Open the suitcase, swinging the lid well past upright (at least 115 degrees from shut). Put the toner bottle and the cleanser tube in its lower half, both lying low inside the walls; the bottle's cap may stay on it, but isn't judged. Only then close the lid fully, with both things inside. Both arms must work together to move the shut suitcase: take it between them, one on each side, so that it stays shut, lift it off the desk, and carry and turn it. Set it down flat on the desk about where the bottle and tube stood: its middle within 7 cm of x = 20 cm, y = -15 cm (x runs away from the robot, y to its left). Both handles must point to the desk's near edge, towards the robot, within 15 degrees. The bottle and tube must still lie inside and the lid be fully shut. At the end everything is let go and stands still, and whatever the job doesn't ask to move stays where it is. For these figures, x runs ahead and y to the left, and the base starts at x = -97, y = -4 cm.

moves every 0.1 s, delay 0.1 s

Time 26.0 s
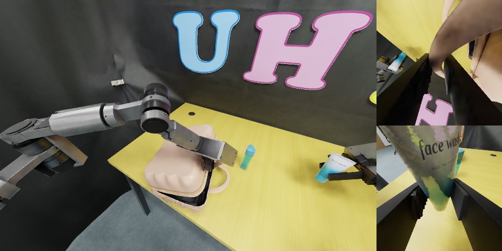C536 R621598317412546515517500599034e668517255 L534588323563572531430534563019e416546303

R500487500 L495488503498499495500
R499487500 L494488503499499495500
R499486500 L493488503498500495500
R500485500 L492488503498500494500
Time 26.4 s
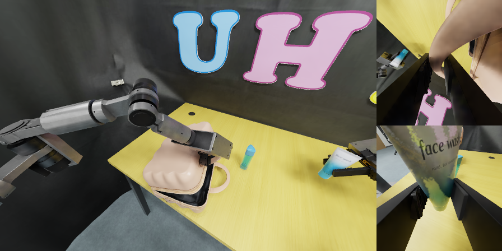C536 R620592317412546515517500599034e667513253 L531583324568568529433541562018e411547304

R500486501 L492488503498500494500
R499486501 L492489503498500495500
R499486500 L493488503498500495500
R500487500 L493489503498500495500
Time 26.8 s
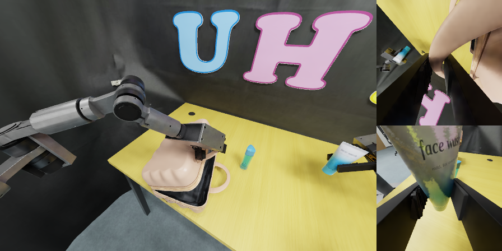C536 R620586317412546515517500599034e665509252 L528578325573563527436548561018e404549305

R497490501503499499500 L492489504498499495500
R494492502504498498500 L492489504498499495500
R493493501504498498500 L492489504498500495500
R494495501504498499500 L492491503498500495500
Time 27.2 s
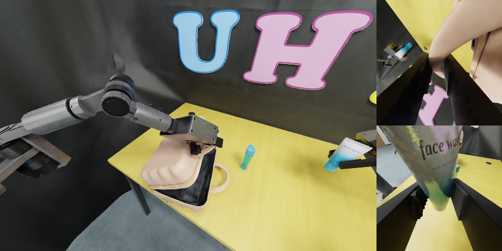C536 R619582317413547515515497599034e664506251 L525573327577558525440554559018e399551305

R491497502506497498500 L492491503498500495500
R488499503507496497500 L491490504498500495500
R486500503508496497500 L490490504498500495500
R488500502507496497500 L492492504498500496500
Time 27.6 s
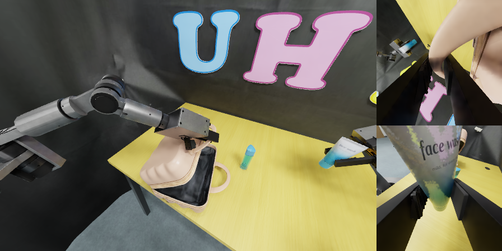C536 R615581318414549515510487599034e663504250 L522569328581553523444560557018e394554305

R488500502507496497500 L492492504498500495500
R487501503508496497500 L490491504498500495500
R486500502508496497500 L489491504498499495500
R488500502506496497500 L491492504498499495500
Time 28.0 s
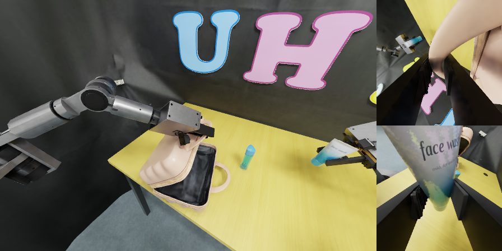C536 R609582319416551516504476597034e662503250 L518565330585548522449566555018e389557304

R488500502506496497500 L491493504498500495500
R487501503508496497500 L490492504498500495500
R486501502508495497500 L489492505498500495500
R488500502506496497500 L491493504498500496500
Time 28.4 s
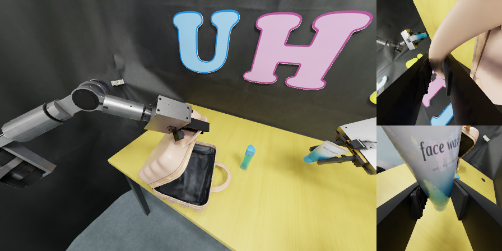C536 R604582320417553517496465594034e660501250 L514562331588542521454571553018e384560303

R488500502506496497500 L490493504498500495500
R487501502508495497500 L489493504498500495500
R486501503508495497500 L489493505498499495500
R488501503506496497500 L490494504498499495500
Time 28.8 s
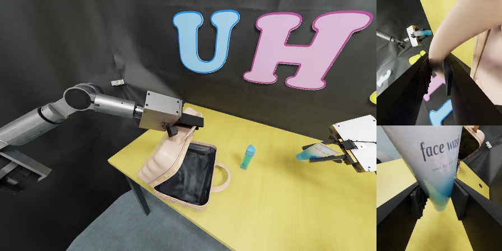C536 R599582322419555517489456589034e659500250 L510559333591536519459576551018e380564301

R488501502506495497500 L490494504498500495500
R487501502507495497500 L489494505498500495500
R486501503508495497500 L488493505498500495500
R488501502507496497500 L489495504498500496500
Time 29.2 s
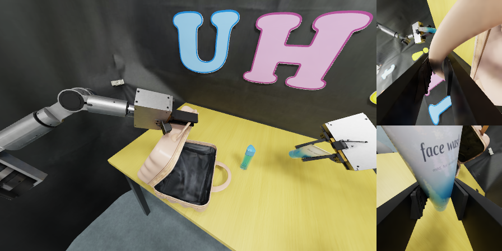C536 R594583323420557517480447583034e657499251 L506556334594530518465580549018e376567300

R488501502506496497500 L489495504498500495500
R487501502507495496500 L488495505498500495500
R486501502507494496500 L488495505498500495500
R487501502506495497500 L490495504498499495500
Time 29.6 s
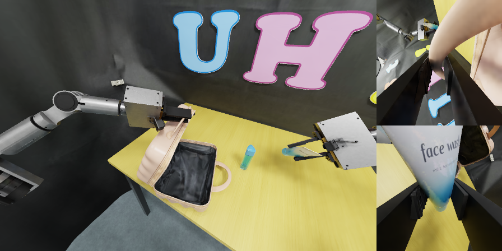C536 R588583325422560518472440575034e655497252 L502553336596524517471584546018e372571297

R488502503506495497500 L489496504498499495500
R487502502507495497500 L487496505498500495500
R486501502507495497500 L487495505498500495500
R488501502506495497500 L489496505498500496500
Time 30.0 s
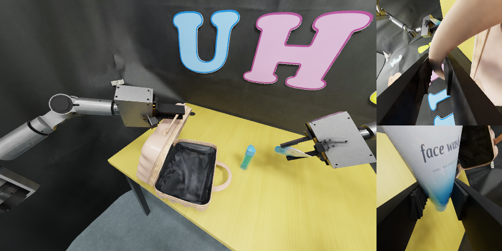C536 R583584326423562518464435567034e653496254 L497551338597517517477587544018e369575295

R488501503506495496500 L489497505498500495500
R487502503506494496500 L488497505498500494500
R486502502507494496500 L487497505498500495500
R488502502506495497500 L489497504498499496500
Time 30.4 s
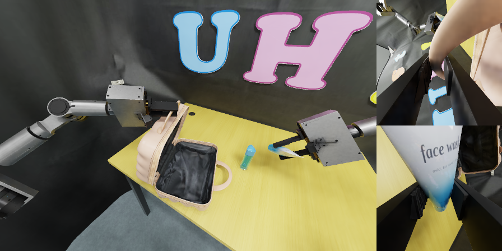C536 R578584327426564518455431557034e650495256 L492550340598510517483589542018e367579292

R488501502505495497500 L489497504498499495500
R487502503506495497500 L487498505497500495500
R486502502507494497500 L486498505497500495500
R488502502506494497500 L488498505498500495500
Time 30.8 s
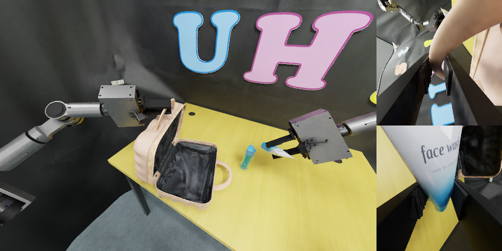C536 R572585328427566519448429547034e647494259 L487549342598504517489592539018e365583290

R488502502505495497500 L489498504498500495500
R487502502506495496500 L488499505498500495500
R486502502507494496500 L487499506497500495500
R488502502505494497500 L488499505497500495500
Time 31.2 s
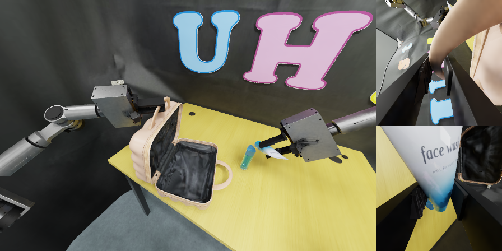C536 R567586330429568519440428536034e644493261 L482548344599498517496593536018e364587287

R488502502505494497500 L488499504498500495500
R487503503506494496500 L487499505498500495500
R486503503506494496500 L487500505497499495500
R488502502505495497500 L489500504498499495500
